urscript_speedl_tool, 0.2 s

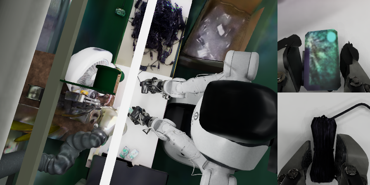R 37 1426 228, -69 70 19, 10 -17 98, 26. L -53 1419 62, -78 48 41, 55 19 82, 40. Camera 1448, -1 99 13, 100 1 0

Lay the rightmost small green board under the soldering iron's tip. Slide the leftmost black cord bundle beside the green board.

speedl(in_tool([0.009, -0.014, 0.007, -0.08, -0.03, 0.08]), a=5) # right
rq_move(255) # right
speedl(in_tool([-0.006, 0.033, 0.055, 0.00, -0.01, 0.01]), a=5) # left
rq_move(255) # left
